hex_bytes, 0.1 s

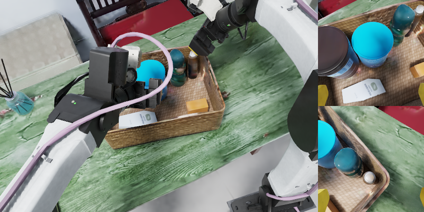R 67 481 492, -52 75 41, 53 -9 84, 94. L -116 482 333, 11 70 71, 99 1 -17, 94. Camera 710, -10 87 48, 99 11 0

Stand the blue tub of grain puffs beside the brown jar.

8008008008008008000007FC802803800800800000
